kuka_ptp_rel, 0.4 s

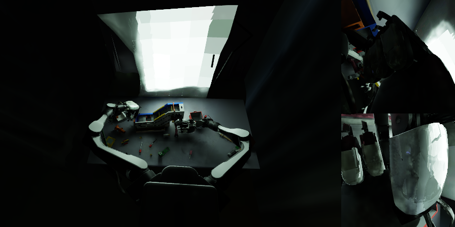R joints -31 -79 83 35 -27 30, 442 30 87, 30 95 10, -6 -9 99, 16, tips 30 92 72, 33 50 76, 27 73 8, 43 70 -3, 56 69 -17. L joints 42 -48 88 77 -37 -26, 438 337 103, -37 -38 -84, 88 -42 -20, 0, tips 28 -81 75, 28 -54 76, 22 -72 16, 38 -71 6, 54 -70 -5. Camera -198 31 1221, 54 4 -84, 9 -100 2

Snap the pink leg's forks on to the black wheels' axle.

R: PTP_REL {A1 0.12, A2 0.07, A3 -0.34, A4 -1.13, A5 0.42, A6 1.16}
R: GRIP(34.3)
R: SET_thumb({thumb_x -0.7, thumb_y 5.3, thumb_z 1.4})
R: SET_index({index_x -0.4, index_y -5.4, index_z 2.0})
